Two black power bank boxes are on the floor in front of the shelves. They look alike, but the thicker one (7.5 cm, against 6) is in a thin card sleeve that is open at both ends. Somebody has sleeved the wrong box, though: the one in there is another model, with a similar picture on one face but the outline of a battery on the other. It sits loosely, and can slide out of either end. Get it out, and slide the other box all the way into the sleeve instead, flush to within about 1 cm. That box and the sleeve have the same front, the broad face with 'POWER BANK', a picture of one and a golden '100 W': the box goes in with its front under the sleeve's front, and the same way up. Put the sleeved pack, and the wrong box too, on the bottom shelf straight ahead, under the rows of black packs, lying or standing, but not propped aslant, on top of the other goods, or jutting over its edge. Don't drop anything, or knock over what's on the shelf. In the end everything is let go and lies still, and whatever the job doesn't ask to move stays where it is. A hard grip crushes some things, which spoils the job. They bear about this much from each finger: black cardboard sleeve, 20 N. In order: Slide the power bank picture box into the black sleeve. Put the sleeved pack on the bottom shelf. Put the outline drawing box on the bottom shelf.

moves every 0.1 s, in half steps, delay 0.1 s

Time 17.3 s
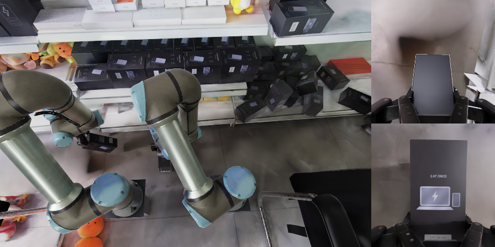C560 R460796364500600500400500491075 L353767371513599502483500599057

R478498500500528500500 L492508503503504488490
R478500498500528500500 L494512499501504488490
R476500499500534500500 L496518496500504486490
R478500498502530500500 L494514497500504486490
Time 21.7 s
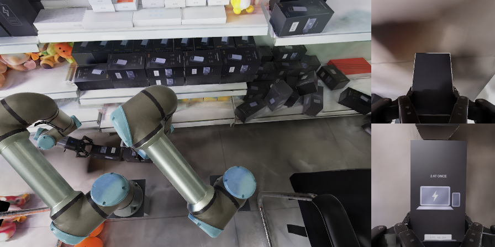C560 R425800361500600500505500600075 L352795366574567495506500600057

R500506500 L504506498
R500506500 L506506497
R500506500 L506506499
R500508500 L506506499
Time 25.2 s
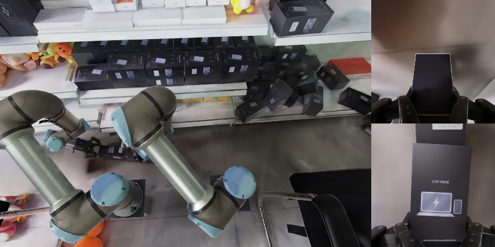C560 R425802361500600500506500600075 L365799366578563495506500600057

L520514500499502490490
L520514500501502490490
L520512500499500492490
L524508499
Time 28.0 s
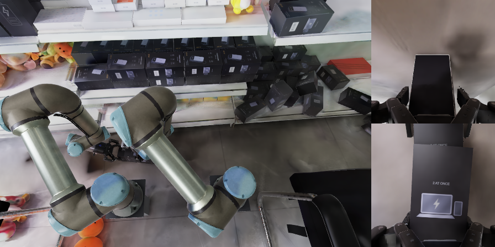C560 R425802361500600500506500600075 L394803364582556495506500600083

L498500500
L500500500
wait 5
L490502499501500506500
L480502500501500510500
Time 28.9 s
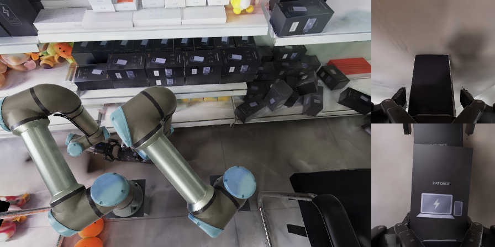C560 R425802361500600500506500600075 L394802364582557495506500600087

L470502499502500516500
L468502498502498516500
L466504498502498518500
L474502499499498512500
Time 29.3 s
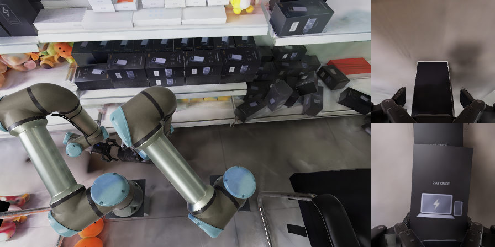C560 R425802361500600500506500600075 L389803364577564495506500600087

L476502499499500512500
L475502497499500512500
L482502498501500510460
L492500499500500504460
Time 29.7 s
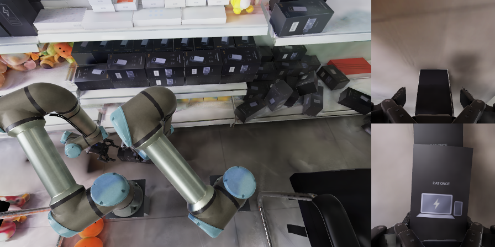C560 R425802361500600500506500600075 L384803363571570496506500600087

L500500500500500500460
L500500500500500500463
L500500500500500500478
L500500500500500500487
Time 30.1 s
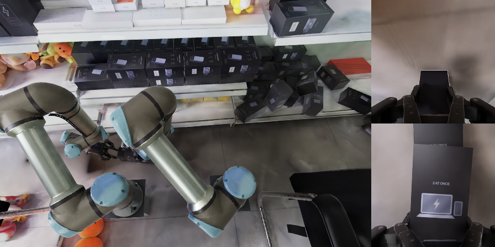C560 R425802361500600500506500600075 L384803363570571496506500600041

hold
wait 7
L506500499
L512500501
L522500500
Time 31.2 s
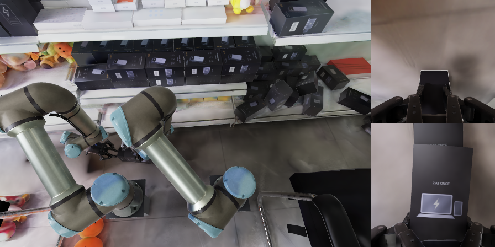C560 R425802361500600500506500600075 L384803363570571496506500600034

L528500501
L532500498
L532500498
L522502498
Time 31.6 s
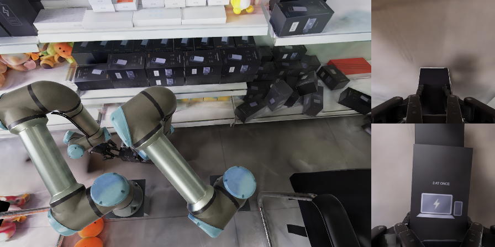C560 R425802361500600500506500600075 L389803363570571496506500600034

L520502498
L522502498
L524502495
L520502498
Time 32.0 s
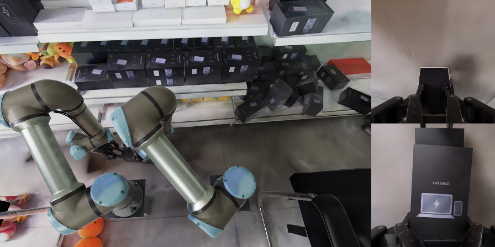C560 R425802361500600500506500600075 L392803363570571496506500600034

L518502498
L514502498
L508502497
hold
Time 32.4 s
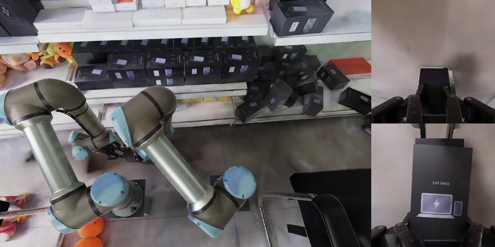C560 R425802361500600500506500600075 L395803363570571496506500600034

L498500498
L492498499
L488496499
L484494502
L488494503
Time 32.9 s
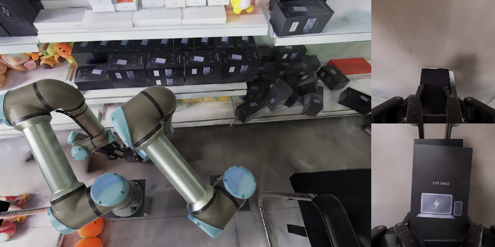C560 R425802361500600500506500600075 L394803362571571495506500600034

L492484503500500500540
L494474503500500500540
L496466502500500500540
L496478500502500500540
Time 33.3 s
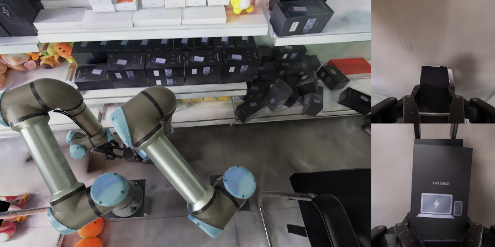C560 R425802361500600500506500600075 L393800363571570495506501600053

L498490500502500500529
L498498500500500500516
hold
hold
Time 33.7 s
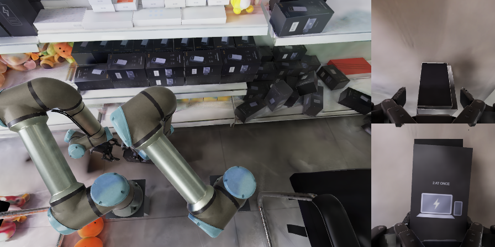C560 R425802361500600500506500600075 L393798363571570495506500600087

hold
hold
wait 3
L500512502500502500460
L500522504500506500460
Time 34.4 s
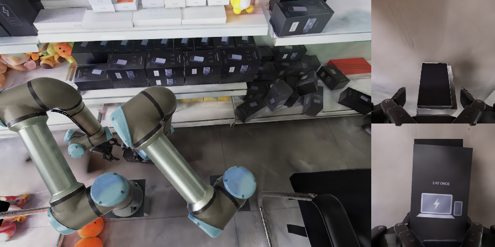C560 R425802361500600500506500600075 L393798363571571495506500600087

L502532504500508500460
L504532504500508500463
L504522500500506500478
L502510500500502500487
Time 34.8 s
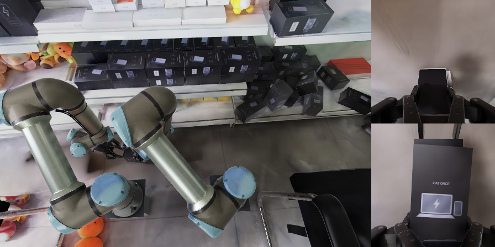C560 R425802361500600500506500600075 L393803364570571493510500599042

hold
L506502497
L512502497
L519502494
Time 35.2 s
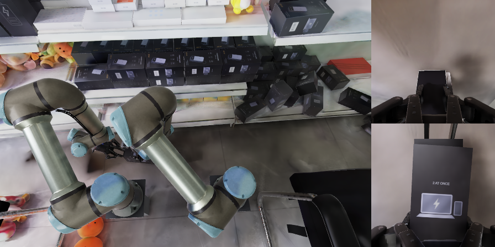C560 R425802361500600500506500600075 L393803364570571492511500599034

L523502493
L517502494
L516502496
L514502496
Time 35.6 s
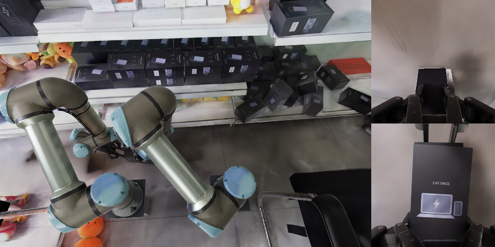C560 R425802361500600500506500600075 L396803364570571492511500599034

L511502495
L506502495
L498500496
L494498497
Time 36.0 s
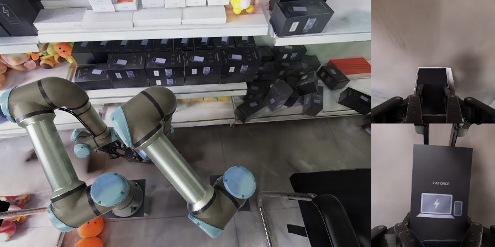C560 R425802361500600500506500600075 L397803364570571492511500599034

L490496497
L488496501
L490496501
L494486501500500500540
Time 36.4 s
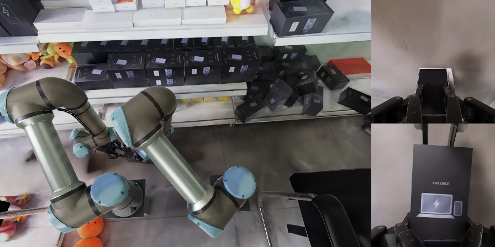C560 R425802361500600500506500600075 L396803364570571492511500599034

L496476502500500500540
L498468502500500500540
L498480500500500500540
L500490498500500500528
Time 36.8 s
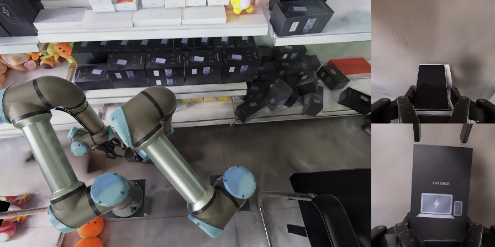C560 R425802361500600500506500600075 L395799364570571492511500599066

L500500498500500500515
hold
hold
hold
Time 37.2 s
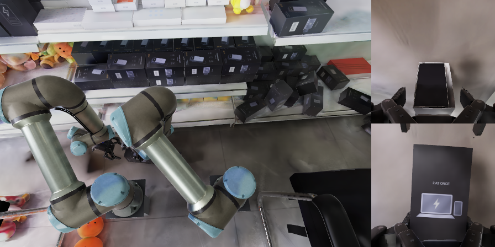C560 R425802361500600500506500600075 L395798364570571492511500599087

R500500500500500500513
R500500500500500500513
R500500500500500500513
hold
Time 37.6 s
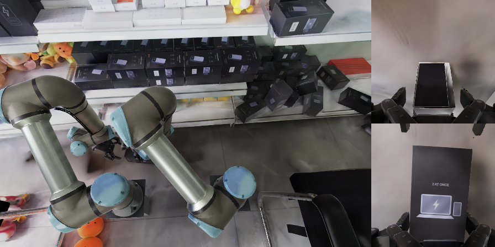C560 R425802361500600500506500600088 L395798364570571492511500599087

hold
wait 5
R506500499500502502500
R512500499500502504500 L500500502
R522500498501502508500 L502500504
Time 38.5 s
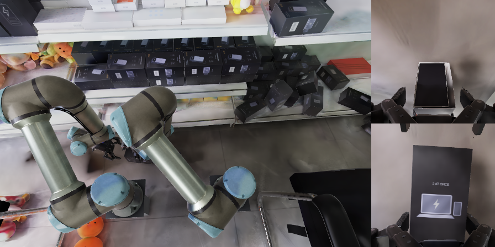C560 R425802361499600500506500600088 L395798364570571492511500599087

R528500497501500512500 L505500506
R528498497501500510500 L507500505
R528500497499500510500 L510502503
R528500497499502510500 L514502500
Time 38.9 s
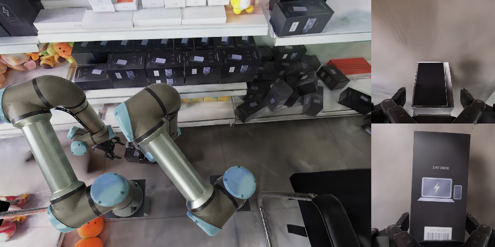C560 R430802360493600501507500600088 L396798365570571492511500599087

R532500498501502512500 L516502498
R528502495501502508500 L512502499
R528504495501500508500 L514502498
R528504495499500510500 L516502498
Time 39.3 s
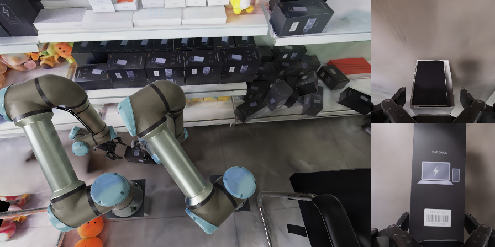C560 R434802360487599502508499600088 L398798365570571492511500599087

R534504494499500512500 L518502498
R528502495499502510500 L514502498
R528502495501502508500 L514502498
R530502495501500510500 L516502498
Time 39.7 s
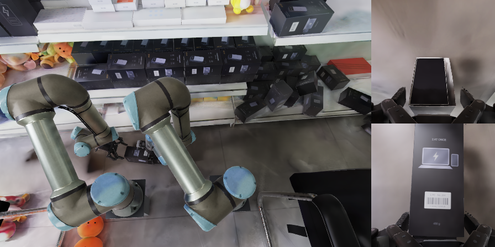C560 R439802360480598502508500600088 L400798365570571492511500599087

R534502494501500510500 L518502498
R528502495499500510500 L514502498
R526502495501502508500 L514502498
R528504495501502510500 L514502498
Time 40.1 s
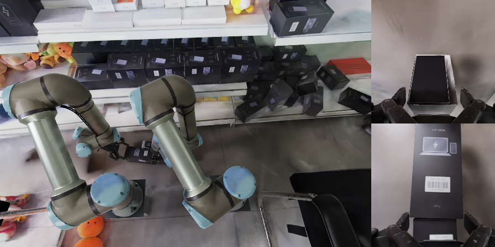C560 R444801359474596503509499600088 L403799364570571492511500599087

R533504492501502510500 L518502498
R528502495499500510500 L514502498
R528502495499500510500 L514502498
R528502495499500510500 L514502498
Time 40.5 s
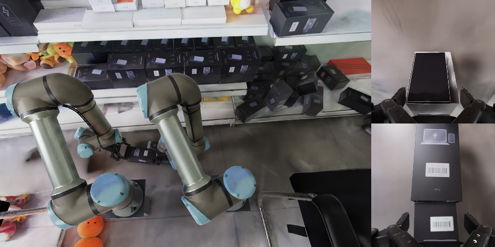C560 R449802359467594504509499600088 L405799364570571492511500599087

R531502493501502510500 L516502498
R525502493501502508500 L514500498
R524502495501502508500 L514500498
R522502496499500508500 L512502499
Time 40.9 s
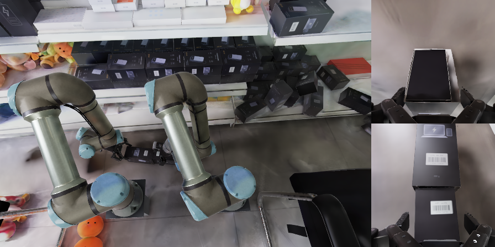C560 R454802358462592505510499599088 L407799364570571492511500599087

R522502496499500508500 L512502499
R519502494499500506500 L510502499
R518502496500500504500 L510500499
R516502496500500504500 L510502499
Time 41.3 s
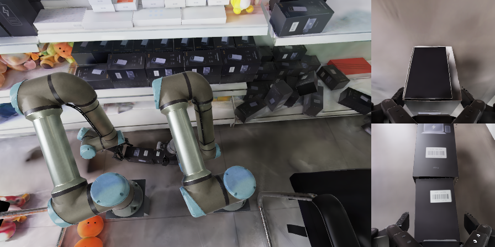C560 R458802358457590505510500599088 L409799364570571492511500599087

R512502497 L508500499
R510502495498500504500 L508502499
R510502495 L508500499
R512502497500500504500 L508500499
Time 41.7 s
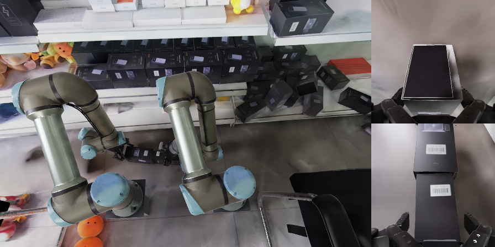C560 R460802358455589505510500599088 L410799364570571492511500599087

R512502497500502504500 L508500497
R510502497 L506502499
R508502495 L508502499
R508500495500500502500 L506502499
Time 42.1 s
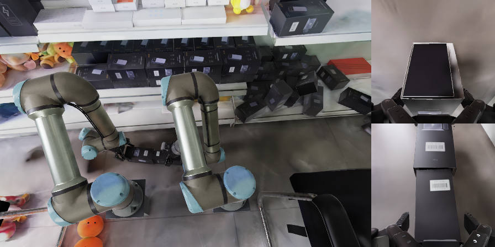C560 R462802357453588506511500599088 L411799363570571492511500599087

R508500495 L506500499
R508502497498500504500 L506500499
R506502497 L506500499
R506502497 L506500499
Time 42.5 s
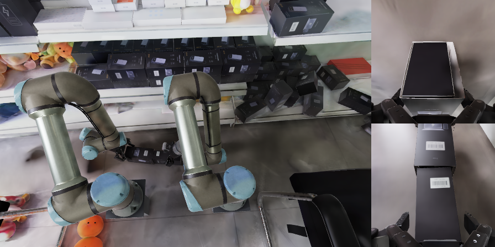C560 R463801357452587506511500599088 L412799363570571492511500599087

R504502496 L504502500
R504502496 L504502500
R506502495500500502500 L504502500
R506500497 L506500499
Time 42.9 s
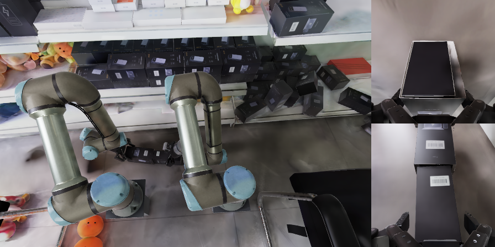C560 R464802357451587505511500599088 L412800363570571492511500599087

R508502497 L506500499
R506502495500500502500 L506500499
R506502497 L504500500
R504500498 L504500498
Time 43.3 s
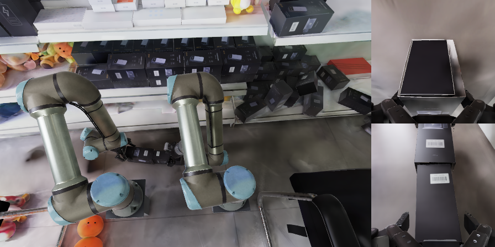C560 R465802357450587506511499599088 L413800363570571492511500599087

R504500498
hold
hold
hold
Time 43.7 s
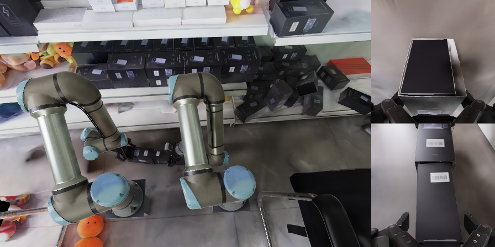C560 R465802357450586506511500599088 L413800363570571492511500599087

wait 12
R500500500500500502460 L500500500500500500486
R500500500500500502460 L500500500500500500486
R500500500498500500460 L500500500500500500487
R500500500500500500475
